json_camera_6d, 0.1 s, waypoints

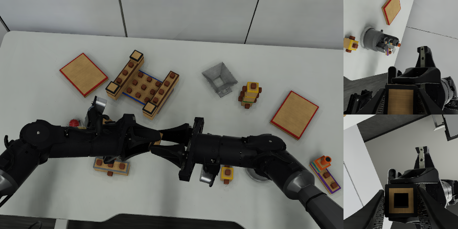R -26 58 702, -96 -10 26, -25 70 -67, 32. L -43 53 700, 89 2 45, 38 -57 -73, 30. Camera 943, 0 -40 -92
{"right": {"position": [-0.026, 0.058, 0.702], "rotation": [0.115, 0.707, 0.697, -0.247, 0.701, -0.670], "gripper": 0.032}, "left": {"position": [-0.043, 0.053, 0.700], "rotation": [-0.245, -0.820, 0.517, 0.379, -0.572, -0.727], "gripper": 0.030}}

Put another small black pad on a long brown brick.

{"right": {"position": [-0.026, 0.057, 0.701], "rotation": [0.113, 0.709, 0.696, -0.245, 0.699, -0.672], "gripper": 0.050}, "left": {"position": [-0.043, 0.053, 0.699], "rotation": [-0.243, -0.821, 0.516, 0.381, -0.570, -0.728], "gripper": 0.000}}
